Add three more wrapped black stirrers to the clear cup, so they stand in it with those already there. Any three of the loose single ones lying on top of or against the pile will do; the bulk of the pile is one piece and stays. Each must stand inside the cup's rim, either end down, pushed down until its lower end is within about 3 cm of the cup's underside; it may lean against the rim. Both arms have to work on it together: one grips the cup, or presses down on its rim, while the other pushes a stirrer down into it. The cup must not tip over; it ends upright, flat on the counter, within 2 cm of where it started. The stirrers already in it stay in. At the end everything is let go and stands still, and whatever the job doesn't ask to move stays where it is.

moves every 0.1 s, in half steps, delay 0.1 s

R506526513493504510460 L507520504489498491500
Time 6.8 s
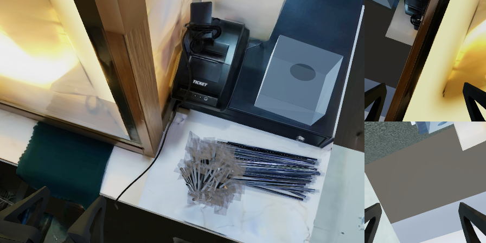C572 R567649241521534591413464534089e594701160 L465650272532538587409537518089e398701217

R514554527487508520460 L515544508476498482500
R511550524489506518460 L514542506479498485500
R512550521489506520460 L514544506477498484500
R514556527486508525471 L517550508471498479500
R513548523489508518486 L514542506477500486500
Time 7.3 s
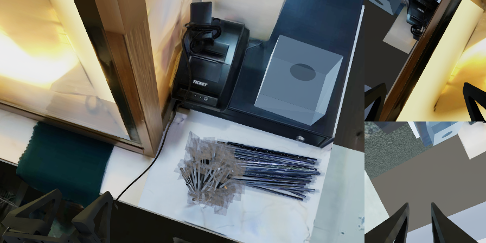C572 R569658246519545587419457540018e593704158 L467657273535546582414550509089e399704214

R511546522489508518500e491498478 L512542507477500484500
R512554526486510525500e490496474 L517550508470500477500e501510466
R513574532479510527500 L520564511464498475500e499510461
R513570532481510526500 L519562509464496477500
R510568533481510526500 L522556504469498478500
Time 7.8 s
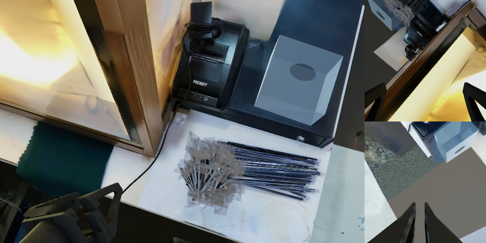C572 R572672252516559579432448552010e592704154 L470668275544557570425565494089e399707207

R509566531481510528500 L521554506468498476500
R508562529483510528500 L517558510463496473500
R508562527483510526500 L519558507464498475500
R506560527483510526500e510478499 L518558505464498475500
R506560527481510526500e511476503 L520556505464498475500
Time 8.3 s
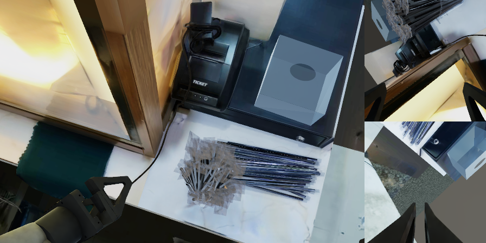C572 R574687259506573568449443565010e593702154 L474678277554562556441576473089e399708202

R509558524481510526500 L520556505464498475500
R507556525481510526500 L520556505466500477500
R507552525483510526500 L518554505466498477500
R505552524483510528500 L518552505464498475500
R504550522483512528500 L520550503464498475500
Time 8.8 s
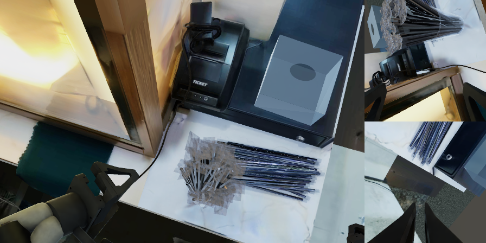C572 R575700266494583556467446577010e597697157 L477689279567562540458577451089e398707198

R502548520481512528500 L518548503466498475500
R501546518481510526500 L516544504466498475500
R501546518481510526500 L516544504464498475500
R499544519481510528500 L514542504466498475500
R499544519481510528500 L512542505466496475500e503516503
